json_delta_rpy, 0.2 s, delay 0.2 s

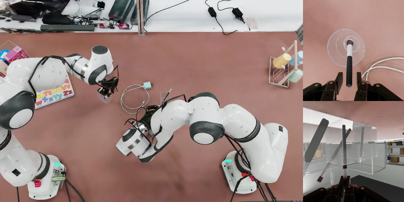R 324 -116 117, 74 -67 -6, 68 74 0, 7. L 405 194 129, -11 3 -99, 70 -70 -10, 32. Camera -167 -20 1220, 43 -2 -90, -3 -100 1

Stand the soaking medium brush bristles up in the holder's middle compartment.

{"right": {"grip": 0.45}, "left": {"position": {"x": -0.1, "y": 0.2, "z": 0.0}, "rotation": {"roll": 0.0, "pitch": 0.1, "yaw": 0.4}, "grip": 0.00}}
